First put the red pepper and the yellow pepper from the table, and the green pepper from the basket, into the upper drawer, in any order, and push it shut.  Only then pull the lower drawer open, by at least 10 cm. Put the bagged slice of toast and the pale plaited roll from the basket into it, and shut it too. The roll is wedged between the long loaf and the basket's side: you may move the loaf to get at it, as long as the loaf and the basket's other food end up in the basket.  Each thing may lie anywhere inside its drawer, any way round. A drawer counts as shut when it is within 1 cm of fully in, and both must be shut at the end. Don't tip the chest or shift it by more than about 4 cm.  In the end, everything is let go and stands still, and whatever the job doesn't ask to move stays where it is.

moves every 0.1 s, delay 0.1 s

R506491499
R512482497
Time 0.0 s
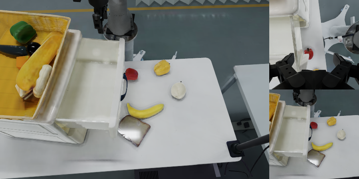C562 R466635403499600498512502599085e482556522

R531482494501502503500
R550486491502504505500
R568501488502507509500
R578515486503508512500
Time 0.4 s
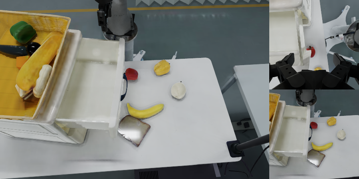C562 R473630400494600497514504599085e483556521

R576533483504510514500
R572546479504511515500
R560559477503512516500
R549567476503512518500
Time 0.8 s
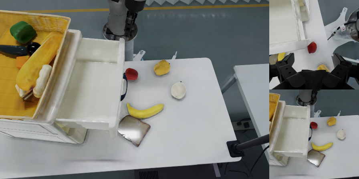C562 R496638397478598498523507597085e487553513

R535575476502512519500
R526579476502512519500
R518583477501511516500
R514585478501510514500
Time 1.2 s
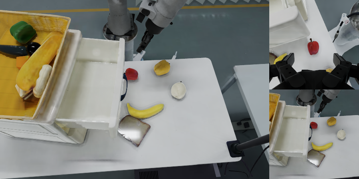C562 R507659393458591501532514594085e490549491

R506585481501508509500
R501584485502506506500
R495570489502504502500
R491555492502503500500
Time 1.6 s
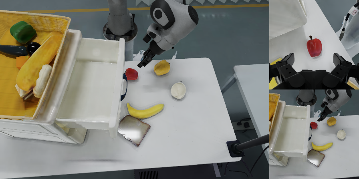C562 R507682389447585504537518591085e486551461

R493532493
R496514493
R499503493
R500499494
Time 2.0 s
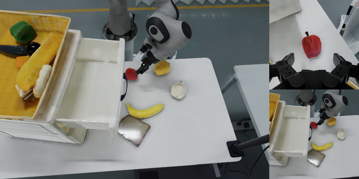C562 R505693388448585508540515591085e483556449

R500500496
hold
R500502501
R500502502
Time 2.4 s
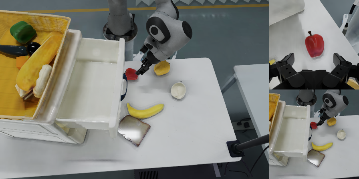C562 R505692387448585506539517590085e483556449

R500502502
R499502502
R499502502
R499502502
R499501501
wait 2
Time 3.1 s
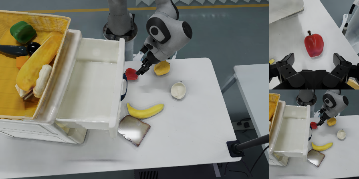C562 R506693387448585506539517591085e482556448

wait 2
R492508501504494500500
R486517503507488500500
R479528505512482499500
R475536506515479498500
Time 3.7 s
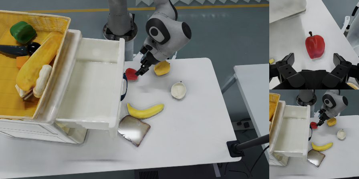C562 R503695387446584505533515593085e482557447

R475540505512484497500
R476541504508490497500
R480537504505495497500
R484532503503497497500
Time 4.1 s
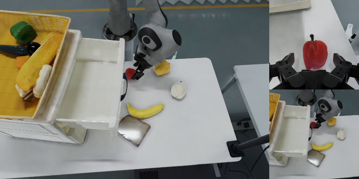C562 R496706389445584506519506598085e479560440

R491520502502498497500
R496511501
R500503500500500498460
R501500499499500499460
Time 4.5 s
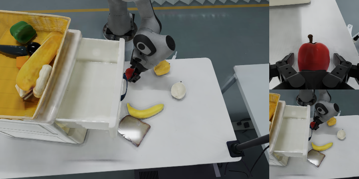C562 R492712390446584507518503598085e477563436

R500499498499500499460
R500499498499500499460
R500500499499500499460
R500500499499500499460
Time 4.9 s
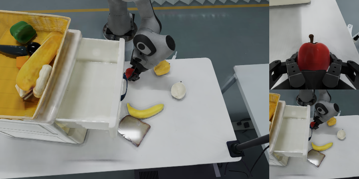C562 R492712390446584507518503598059e477563436

R500500499499500499460
hold
R510484498
R519469497
R530444495
R536423493501500499490
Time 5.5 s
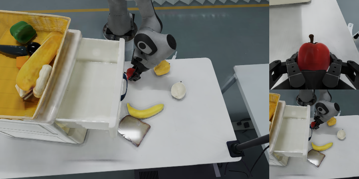C562 R495710389448585506519504598058e478562438

R533406490502498498490
R527399488502498496490
R518398488502498495490
R511400489503498493490
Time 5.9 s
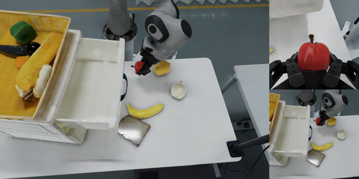C562 R506687384451587506519503598058e483554453

R503404488504498491490
R499406488504498490490
R488410486505498489490
R481414485505498487490
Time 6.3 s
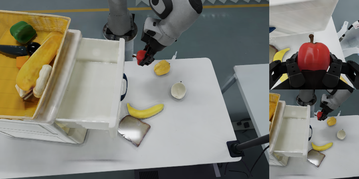C562 R507658378456590506518502598058e487549471

R465424484506498486490
R454433484506498485490
R441449485506498485490
R435462486506497485490
